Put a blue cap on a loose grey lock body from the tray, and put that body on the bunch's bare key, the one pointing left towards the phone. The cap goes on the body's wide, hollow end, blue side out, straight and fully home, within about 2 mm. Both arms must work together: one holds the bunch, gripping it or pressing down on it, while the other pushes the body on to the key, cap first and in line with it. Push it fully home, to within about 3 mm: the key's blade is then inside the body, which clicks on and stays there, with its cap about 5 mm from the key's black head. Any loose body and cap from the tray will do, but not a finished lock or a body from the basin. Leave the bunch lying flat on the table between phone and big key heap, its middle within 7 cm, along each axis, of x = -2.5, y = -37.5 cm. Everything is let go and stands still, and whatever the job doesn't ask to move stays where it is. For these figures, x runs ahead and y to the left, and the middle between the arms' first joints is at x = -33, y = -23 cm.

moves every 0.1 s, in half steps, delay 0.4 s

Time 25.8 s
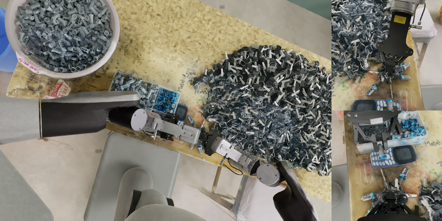C579 R570694235446574540551491585000e643629141 L547689241569571485474505404011e427616245

R505512492 L500514496
R506512493 L500512496498498501490
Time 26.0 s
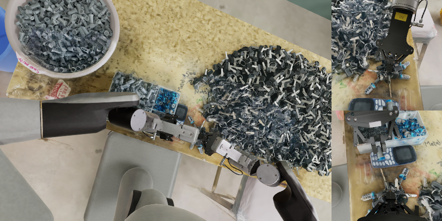C579 R570694235446574540551491585000e643629141 L546691241568571485476503403011e427617245

R506512493 L500508496
R506512493 L499506496
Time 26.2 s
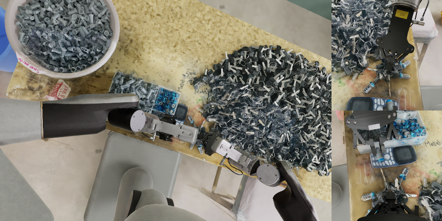C579 R570694235445573540551491585000e643629141 L546692240569571485477502403011e427618245

R506512493 L498506494
R506512493 L498506494
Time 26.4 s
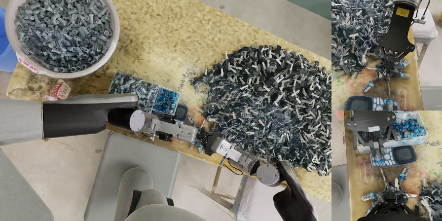C579 R570694235445573541551491585000e643629140 L546693240569571485477501403011e427618245

R506512493 L498506494
R506512493 L499506496
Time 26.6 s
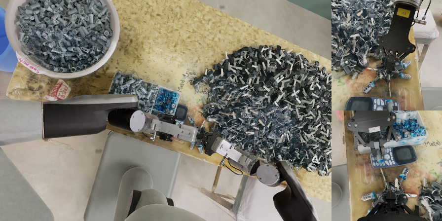C579 R570694235445573541551491585000e643629140 L546693240569571485478502403011e427618245

R506512493 L499506496
R506512493 L498506494
R509512490 L500504496
R515512488 L501500497
R517512487 L503498497
R517512489 L504496499499500498490
R519512488 L505498496500498496490
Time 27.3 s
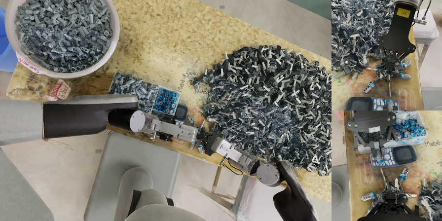C579 R570694235445573541551491585000e643629140 L546693240569571486478502403011e427618245

R519512488 L504500494
R521512488 L503504490497498499490
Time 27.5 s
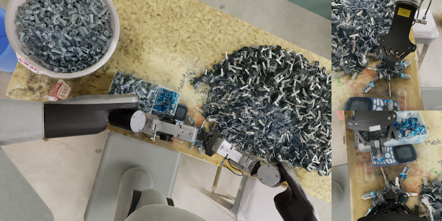C579 R570694234445573540551491585000e644628140 L546693240569571485478501402011e427618245

R521512488 L503504490497498497490
R522514490 L505502490
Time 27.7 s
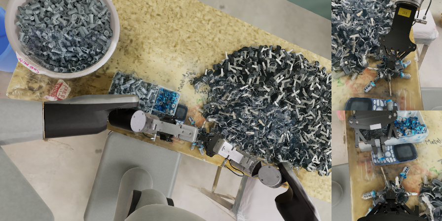C579 R571694234445573540551491586000e644627139 L547693240569571485478501402011e427618245

R520514490 L503504490499498498490
R516514492 L502502493
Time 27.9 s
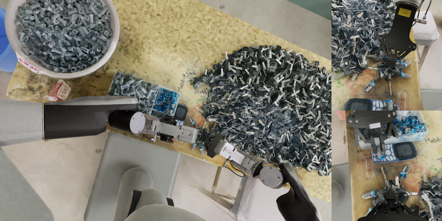C579 R572694233445573540551491586000e645625139 L547693239570570486479501402011e427619244

R514514492 L500502494
R512512493
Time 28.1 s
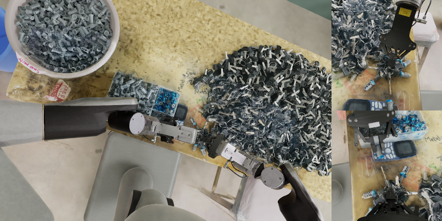C579 R573694233445573540551491586000e645623138 L548693239571569486480501402011e427619244

R512512493
R511514494
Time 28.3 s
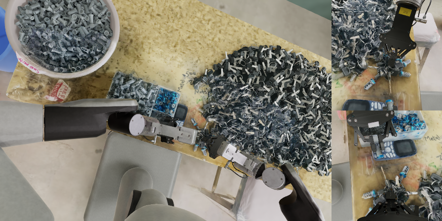C579 R574694232445573540551491586000e645623138 L548693238571569487480501402011e427620244

R511514494
R511512494
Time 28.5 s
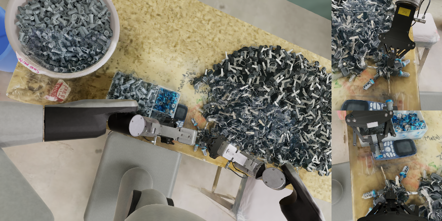C579 R574694232445573540551491586000e645622138 L548693238571569486480501402011e427620244

R511512494
R509514495 L507504497500498500490
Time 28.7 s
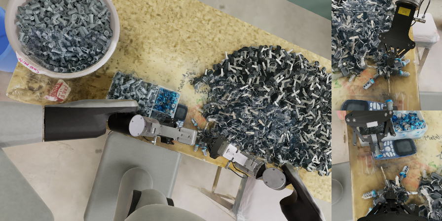C579 R574694232445573540551491586000e645622138 L548694238571569486480501402011e427620244

R508514493 L513508495501496502490
R508512493 L516508492
R505512492 L519506493499498503490
R505514492 L518506496
R505514492 L516504496
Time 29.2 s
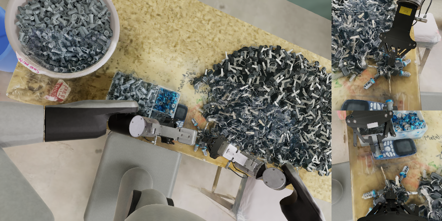C579 R574694232445573540551491586000e645622138 L548694238572569488482501402011e427620244

R507512491 L513502500499500498490
R507512491 L513500500500500496490
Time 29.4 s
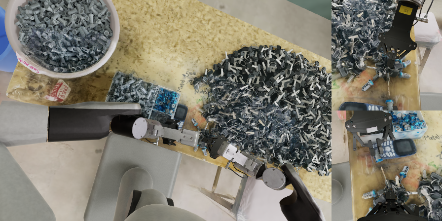C579 R574694232445573540551491585000e645622138 L550695237571569488483501402011e429622245

R505514492 L514502497498500490490
R505512492 L514502497496500484490
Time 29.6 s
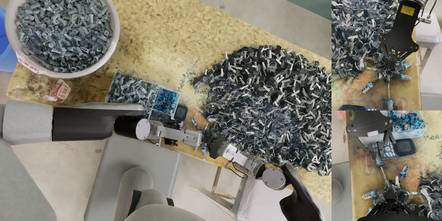C579 R574694232445573541551491585000e645622138 L551696236571570488483500401011e430623245

R507512491 L511506496496500482490
R507514491 L508508499496500484490
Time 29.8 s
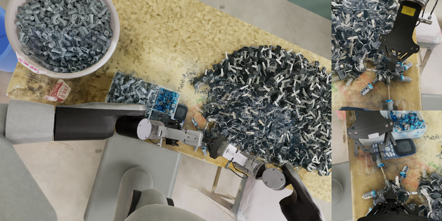C579 R574694232445573541551491585000e645622138 L552696236571569488483501401011e431623246

R505514492 L509506496497500486490
R505512492 L512504498498500488490
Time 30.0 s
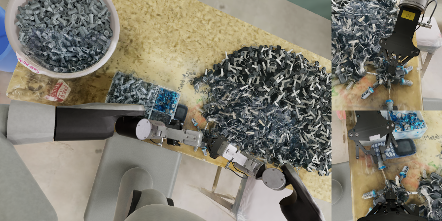C579 R574694232445573541551491585000e645622138 L554695236575565488483501401011e431624245

R507512491 L512504498
R507512491 L512502498
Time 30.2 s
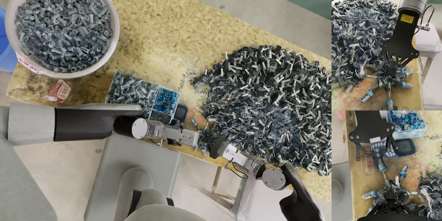C579 R574694232445573541551491585000e645622138 L556696236580559487483501401011e430626244

R505512492 L514500497
R505514492 L514500497
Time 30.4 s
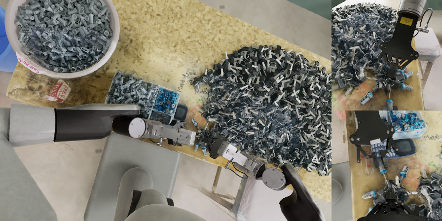C579 R574694232445573541551491585000e645622138 L556696236582556487483501401011e430627243

R505514492 L510500498
R505512492 L504500499
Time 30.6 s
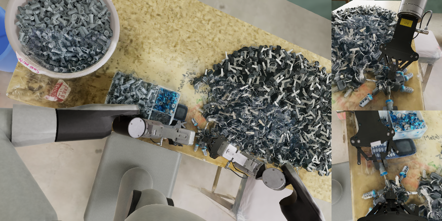C579 R574694232445573541551491585000e645622138 L558696235583554486483501401011e431628243

R505512492 L504500499
R505512492 L504500499
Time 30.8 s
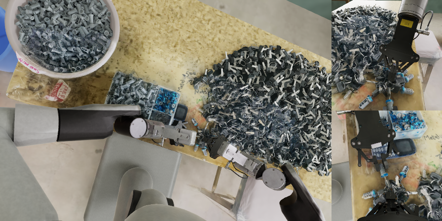C579 R574694232445573541551491585000e645622138 L559697235583555487483501401011e432628244

R505512492 L504500499
R505512492 L504500499
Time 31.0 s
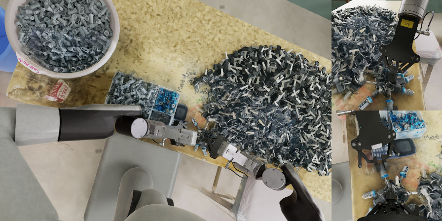C579 R574694232445573541551491585000e645622138 L559697235583555487484501401011e432628244

R505512492 L504500499
R505512492 L504500499
R505512492 L504500499500500500524
R505512492 L504500499500500500524
R505512492 L504500499500500500519
R505512492 L502500499500500500505
R505512492
R505512492
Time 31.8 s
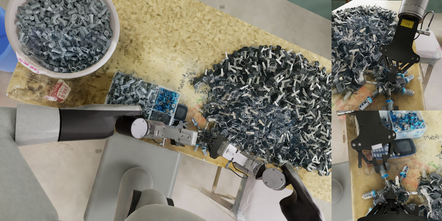C579 R574694232445573541551491585000e645622138 L559697235583555487484501401022e432628244

R505512492
R502502495 L498486501
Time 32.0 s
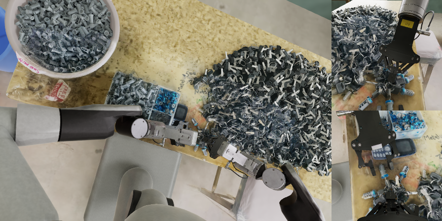C579 R574694232445573541551491585000e645622138 L559697235583555487484501401034e432628244

R498490501 L494472500
R507468497 L487456505
R518446496 L481450507
R531442491 L476442509
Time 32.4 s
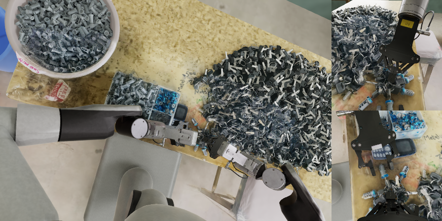C579 R574694232446573541551491585000e645622138 L559696235583555487484501401034e432628244

R534444487 L471438509
R522470490 L483462506
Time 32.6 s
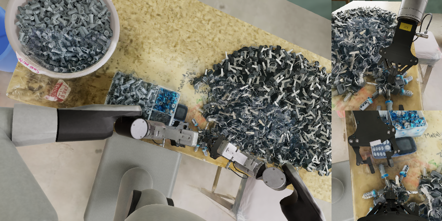C579 R575693232446574539552493585000e646621138 L558693235583555486484500401034e431627244

R510494492 L495488504
R498500494e501488502
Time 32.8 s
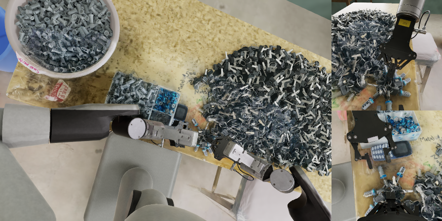C579 R577687232445574540552493585000e647614138 L556688235583555486484500401034e428624243

hold
R496502495
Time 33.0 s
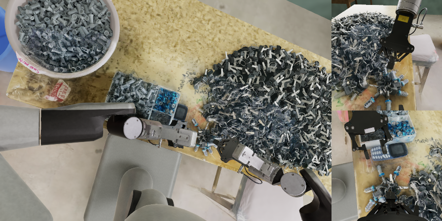C579 R580682231446574540552492585000e648604138 L554683236583555486484500401034e425621242

hold
hold
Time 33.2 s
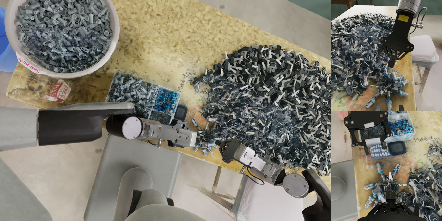C579 R580681231447574540552492585000e648602138 L553682236583555487484501401034e424620241

hold
hold
